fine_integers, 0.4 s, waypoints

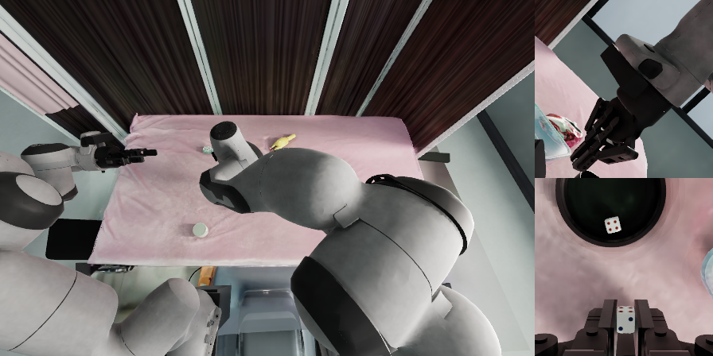R 450 105 118, -1 0 -100, 53 -84 0, 9. L 487 399 263, 5 -100 1, -70 -3 71, 85. Camera 119 -5 877, 42 0 -91, 0 -100 0
44955,10457,11832,30148,8742,-139,930,48729,39855,26273,14936,-5764,6497,8465

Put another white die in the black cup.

40064,6638,11023,30126,9027,31,0,48699,39866,26276,14939,-5763,6487,8452
